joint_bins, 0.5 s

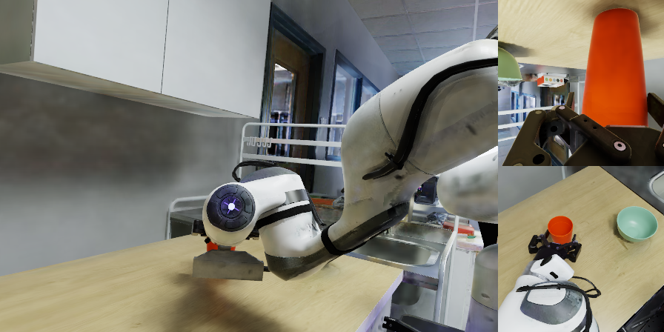R joints -74 -64 104 -137 -18 154 112, 553 93 102, 57 -74 -36, 79 61 1, 88. Camera 81 736 307, 55 -84 -4, -83 -55 8

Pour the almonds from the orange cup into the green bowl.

128 128 128 128 127 128 128 139
